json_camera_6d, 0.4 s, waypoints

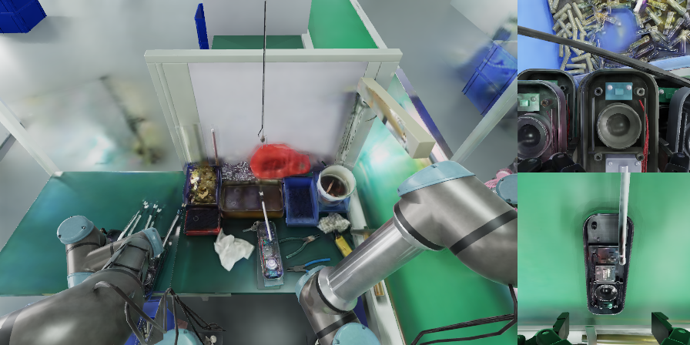R 625 189 948, -51 55 67, 2 78 -63, 88. L -468 336 930, 0 62 78, -99 -9 8, 77. Camera 980, 0 -63 -78
{"right": {"position": [0.625, 0.189, 0.948], "rotation": [0.862, 0.303, 0.406, 0.022, 0.779, -0.627], "gripper": 0.088}, "left": {"position": [-0.468, 0.336, 0.930], "rotation": [-0.121, 0.776, -0.619, -0.993, -0.094, 0.077], "gripper": 0.077}}

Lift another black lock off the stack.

{"right": {"position": [0.606, 0.193, 0.946], "rotation": [0.863, 0.302, 0.406, 0.022, 0.779, -0.626], "gripper": 0.088}, "left": {"position": [-0.468, 0.337, 0.930], "rotation": [-0.123, 0.776, -0.619, -0.992, -0.095, 0.078], "gripper": 0.050}}
